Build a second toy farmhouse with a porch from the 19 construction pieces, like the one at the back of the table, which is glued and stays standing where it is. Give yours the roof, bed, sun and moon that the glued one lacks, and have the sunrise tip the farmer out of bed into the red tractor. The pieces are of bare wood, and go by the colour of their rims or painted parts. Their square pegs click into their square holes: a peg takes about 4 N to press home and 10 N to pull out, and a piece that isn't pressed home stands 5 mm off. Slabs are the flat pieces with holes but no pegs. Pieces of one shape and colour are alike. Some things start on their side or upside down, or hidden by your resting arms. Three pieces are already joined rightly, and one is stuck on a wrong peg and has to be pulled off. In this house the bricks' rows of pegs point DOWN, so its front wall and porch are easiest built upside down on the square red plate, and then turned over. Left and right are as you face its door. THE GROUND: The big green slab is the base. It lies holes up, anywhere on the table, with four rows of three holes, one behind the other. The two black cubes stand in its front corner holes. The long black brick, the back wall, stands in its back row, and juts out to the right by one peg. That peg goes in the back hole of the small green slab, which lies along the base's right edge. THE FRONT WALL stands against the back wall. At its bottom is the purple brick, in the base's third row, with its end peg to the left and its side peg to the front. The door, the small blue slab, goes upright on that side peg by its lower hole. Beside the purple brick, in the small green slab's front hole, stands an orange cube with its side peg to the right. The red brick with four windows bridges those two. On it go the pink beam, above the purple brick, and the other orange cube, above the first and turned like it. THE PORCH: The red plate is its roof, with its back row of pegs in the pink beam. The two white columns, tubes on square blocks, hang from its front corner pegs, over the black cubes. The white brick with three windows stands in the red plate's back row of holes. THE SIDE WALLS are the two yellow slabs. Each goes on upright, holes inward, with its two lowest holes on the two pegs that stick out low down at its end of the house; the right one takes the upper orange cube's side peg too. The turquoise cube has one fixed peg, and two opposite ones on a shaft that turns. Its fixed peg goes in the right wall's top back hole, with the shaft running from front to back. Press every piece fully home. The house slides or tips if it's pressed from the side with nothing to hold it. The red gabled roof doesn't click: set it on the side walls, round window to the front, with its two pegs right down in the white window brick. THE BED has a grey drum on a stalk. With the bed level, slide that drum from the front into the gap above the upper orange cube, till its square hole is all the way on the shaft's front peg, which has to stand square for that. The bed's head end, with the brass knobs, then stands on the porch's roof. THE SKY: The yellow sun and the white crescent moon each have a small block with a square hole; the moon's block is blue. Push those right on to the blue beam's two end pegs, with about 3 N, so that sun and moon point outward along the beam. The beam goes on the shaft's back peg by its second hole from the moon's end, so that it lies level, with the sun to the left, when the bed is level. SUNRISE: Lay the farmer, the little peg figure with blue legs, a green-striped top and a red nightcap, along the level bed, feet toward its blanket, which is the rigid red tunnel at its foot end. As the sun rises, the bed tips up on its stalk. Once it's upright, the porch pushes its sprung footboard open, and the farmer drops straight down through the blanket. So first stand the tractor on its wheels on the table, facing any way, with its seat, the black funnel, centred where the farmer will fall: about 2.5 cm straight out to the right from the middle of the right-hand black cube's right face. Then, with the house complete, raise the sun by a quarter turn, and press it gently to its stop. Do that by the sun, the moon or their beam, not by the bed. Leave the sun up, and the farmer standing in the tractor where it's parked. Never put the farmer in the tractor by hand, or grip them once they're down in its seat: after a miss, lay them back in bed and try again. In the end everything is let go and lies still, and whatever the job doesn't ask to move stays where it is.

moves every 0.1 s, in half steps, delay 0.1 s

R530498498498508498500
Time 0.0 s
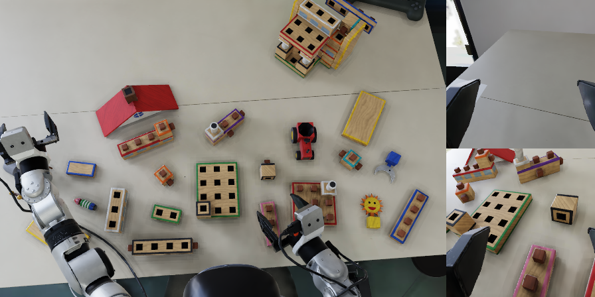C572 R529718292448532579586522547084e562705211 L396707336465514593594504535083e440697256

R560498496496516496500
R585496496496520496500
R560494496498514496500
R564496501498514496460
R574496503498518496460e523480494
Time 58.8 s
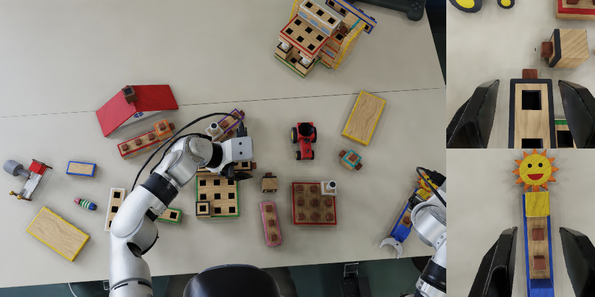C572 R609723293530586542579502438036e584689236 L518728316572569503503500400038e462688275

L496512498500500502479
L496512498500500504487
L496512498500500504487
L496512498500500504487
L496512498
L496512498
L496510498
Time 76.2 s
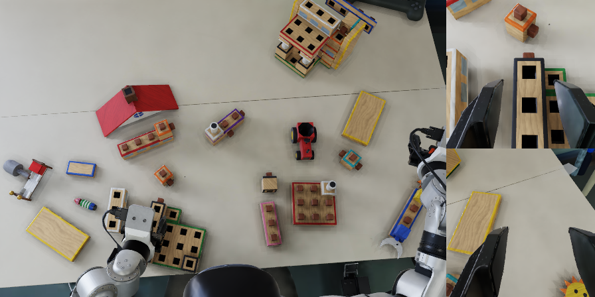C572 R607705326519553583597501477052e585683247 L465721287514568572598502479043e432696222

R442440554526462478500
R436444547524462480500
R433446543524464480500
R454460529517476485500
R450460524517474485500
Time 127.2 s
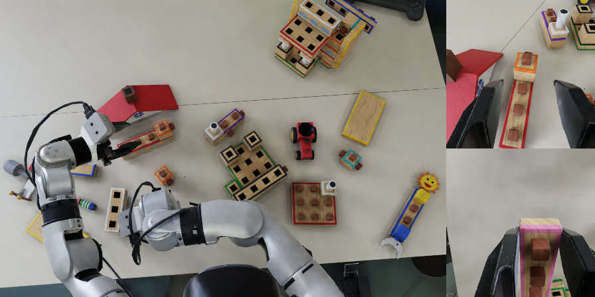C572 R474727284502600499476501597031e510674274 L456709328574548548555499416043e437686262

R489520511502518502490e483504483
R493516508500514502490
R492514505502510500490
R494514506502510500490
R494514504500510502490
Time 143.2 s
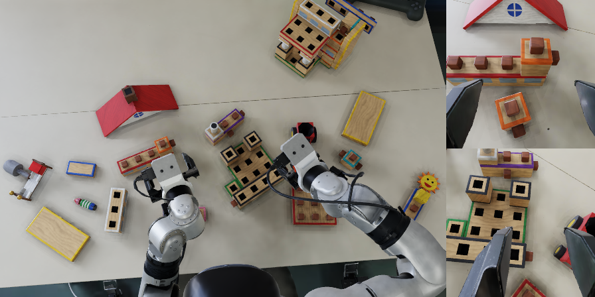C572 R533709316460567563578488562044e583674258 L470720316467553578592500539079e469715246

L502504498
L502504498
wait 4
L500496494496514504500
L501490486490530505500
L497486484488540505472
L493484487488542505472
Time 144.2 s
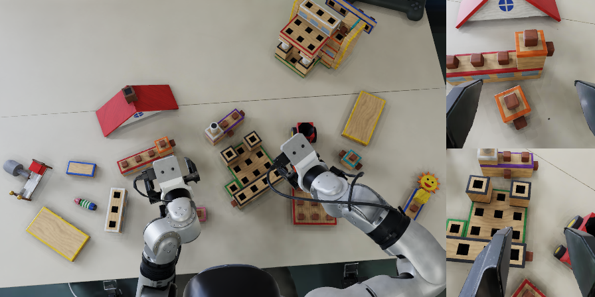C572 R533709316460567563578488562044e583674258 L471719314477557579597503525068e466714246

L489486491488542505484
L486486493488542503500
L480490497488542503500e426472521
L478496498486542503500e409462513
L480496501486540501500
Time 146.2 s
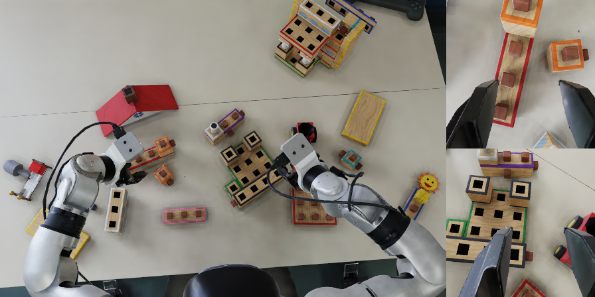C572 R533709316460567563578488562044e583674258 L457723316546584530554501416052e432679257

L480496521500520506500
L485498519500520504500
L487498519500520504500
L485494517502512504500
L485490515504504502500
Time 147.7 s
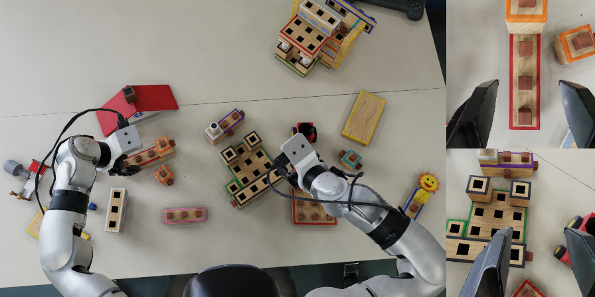C572 R533709316460567563578488562044e583674258 L454725319547586520540500408052e437679264

L506514506
L511526513
L509524511
L508524507
L508524505
L512528503
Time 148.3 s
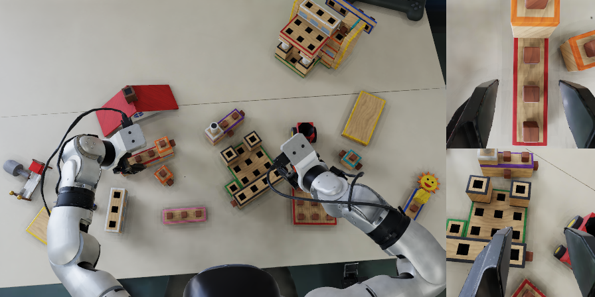C572 R533709316460567563578488562044e583674258 L456729321547586521540500409052e439681266

L508526501
L508524499
L506524498
L504520496
L504520496
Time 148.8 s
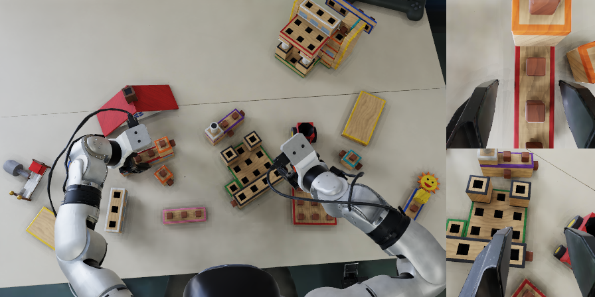C572 R533709316460567563578488562044e583674258 L458732322547586521540501408052e441683267

L506520496
L504520496498500502465
L502516494498500502465
L500512494498500502479
L500510494498500502487
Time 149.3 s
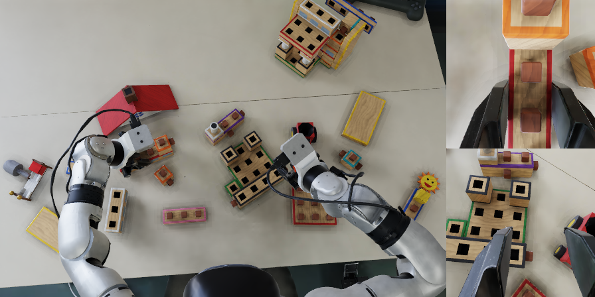C572 R533709316460567563578488562044e583674258 L459733323547585522540501409031e442683267

L500512494498500502487
L500512494498500502487
L500510494
L500510494
L500510494
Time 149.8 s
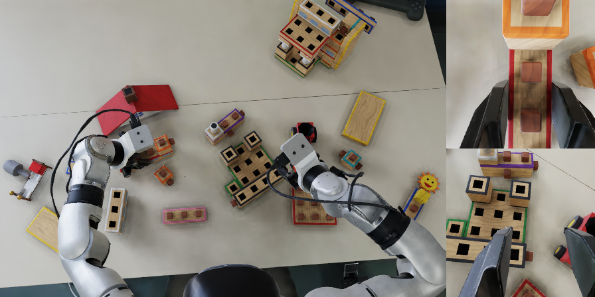C572 R533709316460567563578488562044e583674258 L459733323547586522540501408031e442683267

L500510494
L500510494
L500510494
L500510494
L500510494
L500510494
L500510494
L500510494
L500510494
L500510494
L500484494
L500458494
L519424511498502494490
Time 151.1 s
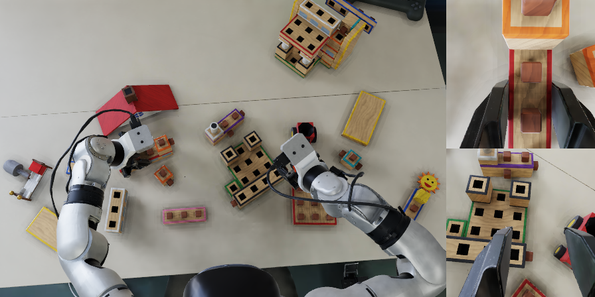C572 R533709316460567563578488562044e583674258 L457732322544587521542501409031e441681268

L543394537503506484490
L566386531505510480490
L566390509503508480490
L566412477501508482490
L573426461503510484490
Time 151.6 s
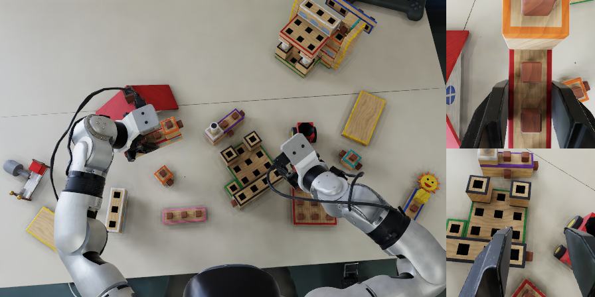C572 R533709316460567563578488562044e583674258 L468712325554582520537499407031e441675269

L568436451503510486490
L563452440501512488490
L559462432501512490490
L553470428503512492490
L540472451502510494490
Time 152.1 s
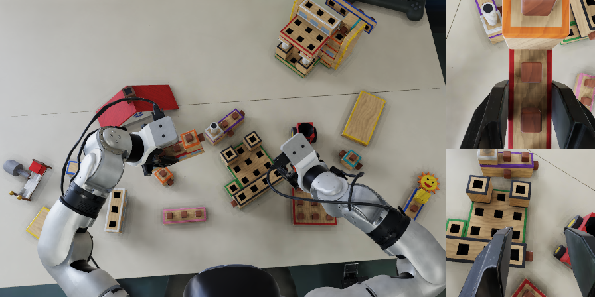C572 R533709316460567563578488562044e583674258 L480705313559579516531497405031e437674265

L534480450502510496490
L532488442502510496490
L538492425502512496490
L528488448502510496490
L524494448504510498490
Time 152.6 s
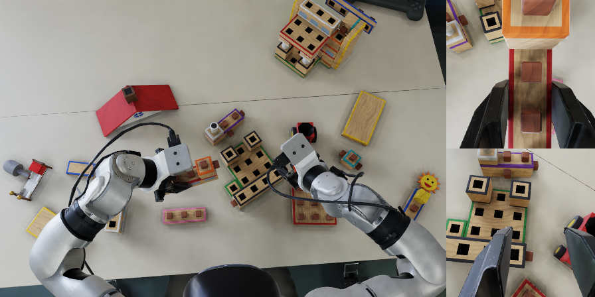C572 R533709316460567563578488562044e583674258 L486705301560579512526496403031e434675261

L520504441504510500490
L522512423502512502490
L518502449502510500490
L512510451504510502490
L506522444504510504490
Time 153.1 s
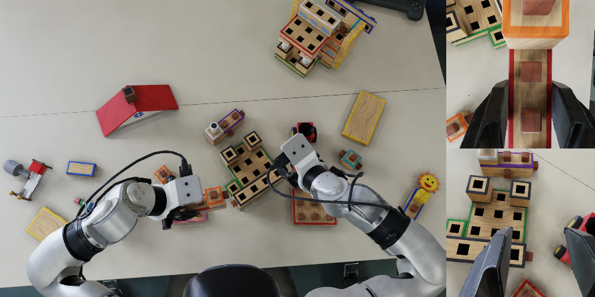C572 R533709316460567563578488562044e583674258 L489708288559580510519498402031e432678257

L507530432502512506490
L508518452504510504490
L503518464504510504490e489490483
L498522470502508504490e488486479
L499526466498510502490
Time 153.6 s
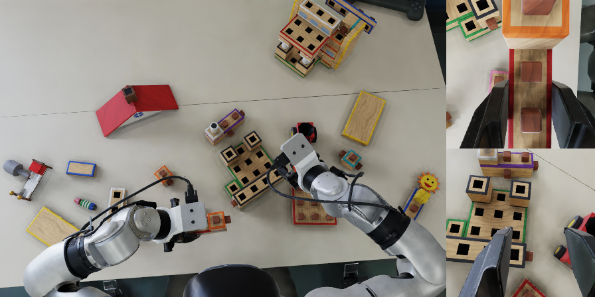C572 R533709316460567563578488562044e583674258 L489713279555583508514500401031e430680254

L504522470498510500490
L501516480500508502490
L499512488502506502490
L497512488
L497510488502504502490
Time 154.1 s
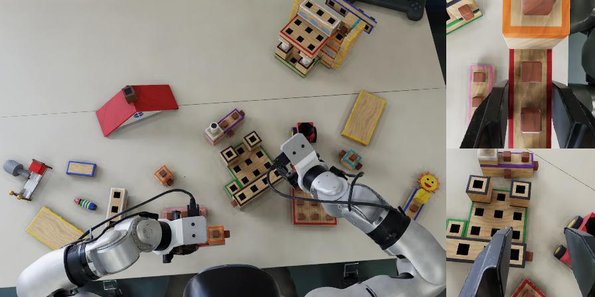C572 R533709316460567563578488562044e583674258 L488718273553585504509499400031e428679251

L501510488
L499510488
L501508490e494488494
L500502496e496486498
L504498494
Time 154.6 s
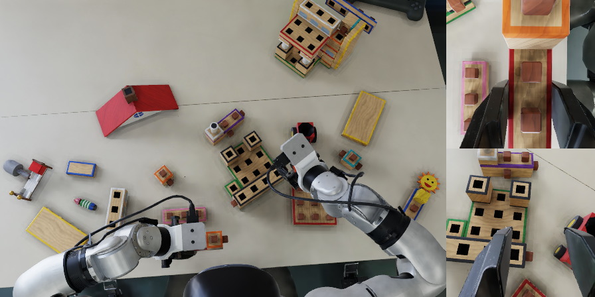C572 R533709316460567563578488562044e583674258 L488720272551586506508502400031e428679249

L504498494
L502498496
L502498498
hold
hold
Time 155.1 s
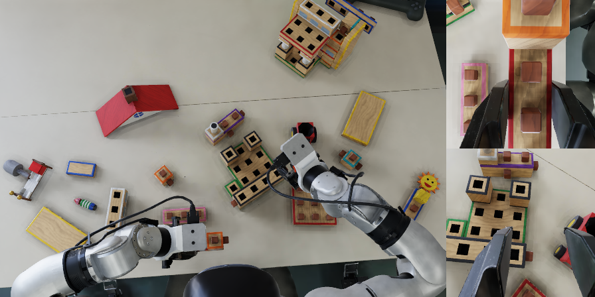C572 R533709316460567563578488562044e583674258 L488720271552585505507501400031e427678249

hold
hold
L498504522
L497508546498502502490
L495510568
L493512568
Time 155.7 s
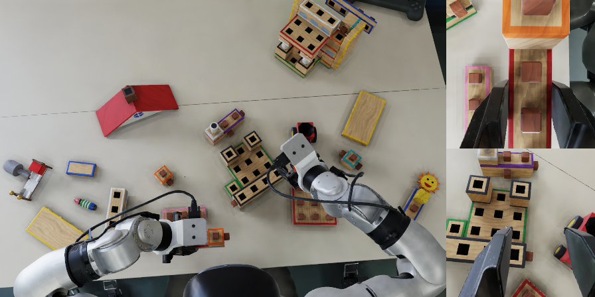C572 R533709316460567563578488562044e583674258 L488720276553585502505499400031e429678251

L493510546
L495508540
L497504538
L499502540
L495502536
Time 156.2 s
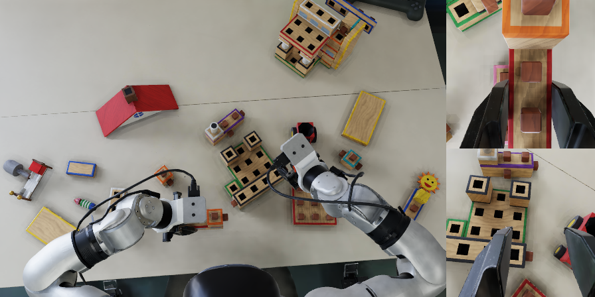C572 R533709316460567563578488562044e583674258 L488722284552585501505498400031e431679255

L498500526502500502490
L501502516
L501506510
L501508508
L501510508
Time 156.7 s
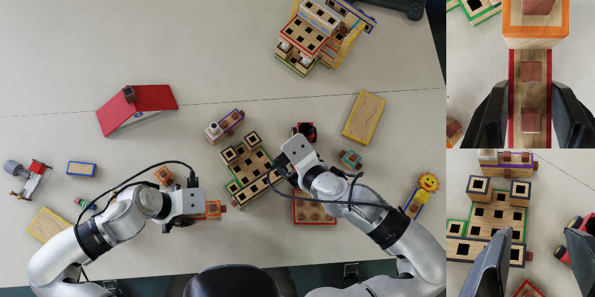C572 R533709316460567563578488562044e583674258 L487724287551586501506497400031e432679257

L502508506
L502506506
L502506506
L504504506
L502502506
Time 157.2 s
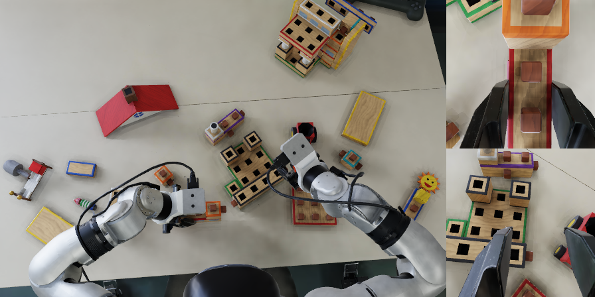C572 R533709316460567563578488562044e583674258 L487726287551586501506497400031e432680257

L502500506
L502498506
L502498506
L502498504
L502498504
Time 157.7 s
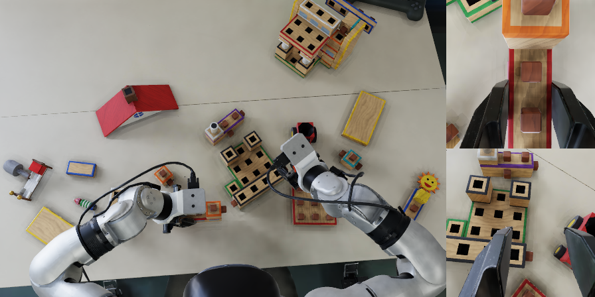C572 R533709316460567563578488562044e583674258 L487726288551586501506498400031e432681257

hold
hold
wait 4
L498498502502498498490
L498498504504498498490
L498498502
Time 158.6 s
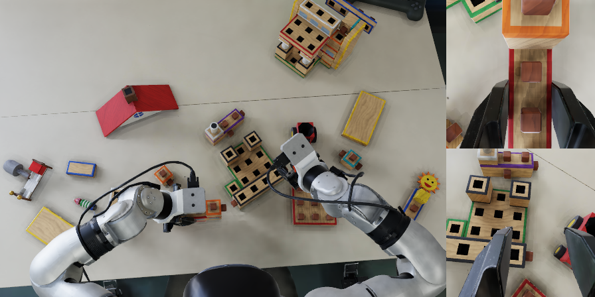C572 R533709316460567563578488562044e583674258 L487726289551586503508499400031e432681257

hold
hold
hold
L496500500
L496502498498498502490
L498506498
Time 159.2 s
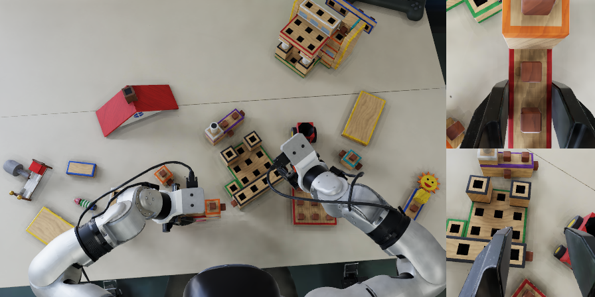C572 R533709316460567563578488562044e583674258 L486726289552585504508500400031e432681256

L498508498
L498506498
L494506498
L498506500
L502506502
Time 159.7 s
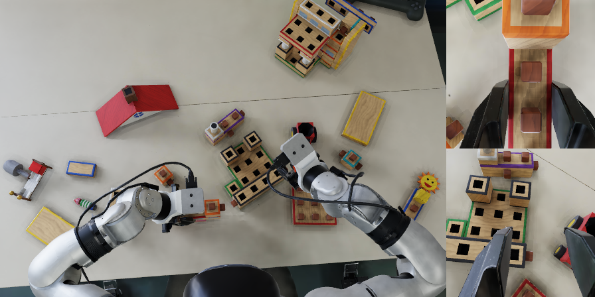C572 R533709316460567563578488562044e583674258 L486726289552586505508500400031e432681256

L502506496
L501506492
L495504492
L491502489
L494504498
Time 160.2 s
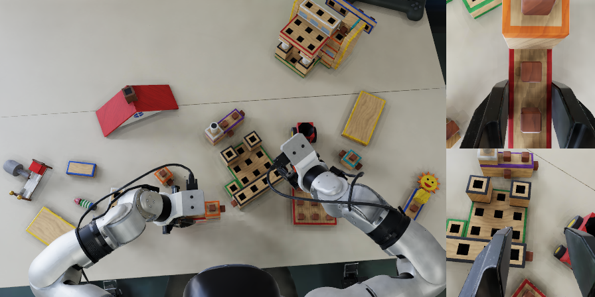C572 R533709316460567563578488562044e583674258 L486727288551586504509500400031e432681256

L506504504
L504510504
L496516500496498504490
L492520495494498504490
L490526493492498505490
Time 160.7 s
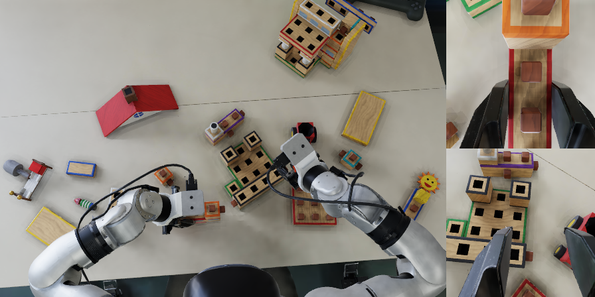C572 R533709316460567563578488562044e583674258 L486728288551586504508500400031e432682256

L491528489490498505490
L491532485490496505490
L487534481487494507490
L486538477485494507490
L488534479485496507490
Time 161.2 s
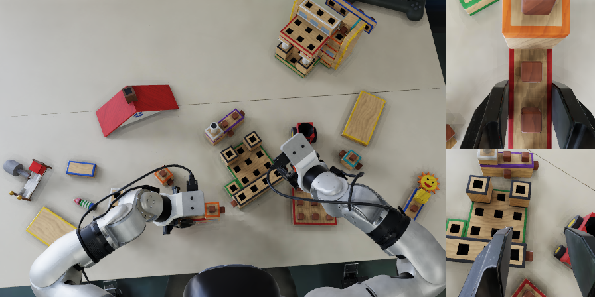C572 R533709316460567563578488562044e583674258 L486729288551586503507500400031e432682256

L487530481486496505490
L497512492494498504490
L506494504502500498490
L506496504
L502500504
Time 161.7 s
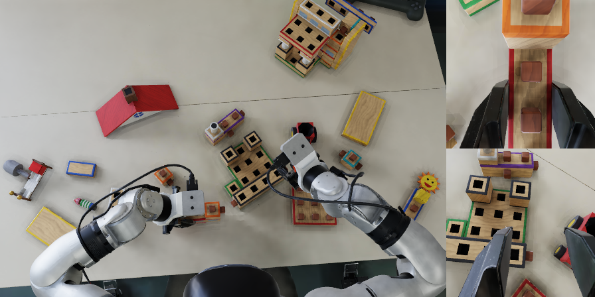C572 R533709316460567563578488562044e583674258 L486729288551586503507499400031e432682256

L500502504
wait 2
L498500500
L498500498500500500490
L498500498500500500514
L498500498500500500514
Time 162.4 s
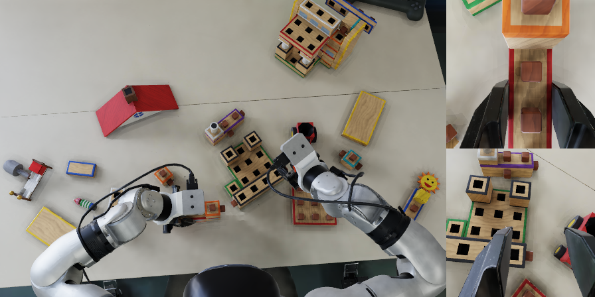C572 R533709316460567563578488562044e583674258 L486729289551586504508500400032e432682256

L498500498500500500511
hold
hold
hold
hold
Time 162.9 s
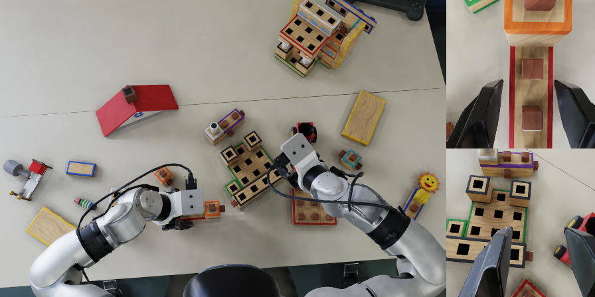C572 R533709316460567563578488562044e583674258 L486729289551586504508500400044e432682255

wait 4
L490482499
L480464499
L474452498
L478448498
L488466499
